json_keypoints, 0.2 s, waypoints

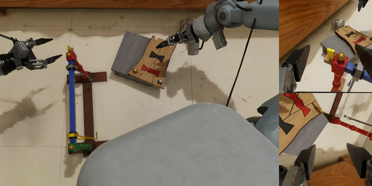R 415 -226 294, 21 72 -67, -16 70 70, 50. L 531 147 387, 13 -91 -38, -99 -14 -1, 69. Camera 93 13 1203, 20 -9 -98, -41 -91 0
{"right": {"points": [389.6, -311.8, 373.9, 420.5, -250.5, 269.4, 409.1, -201.4, 318.5]}, "left": {"points": [514.7, 256.7, 432.7, 486.5, 140.9, 385.9, 574.6, 153.1, 387.2]}}

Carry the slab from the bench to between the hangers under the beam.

{"right": {"points": [367.1, -335.8, 348.8, 402.5, -263.8, 252.8, 397.1, -221.1, 308.9]}, "left": {"points": [514.6, 256.4, 432.6, 486.1, 140.6, 385.8, 575.0, 153.0, 387.1]}}
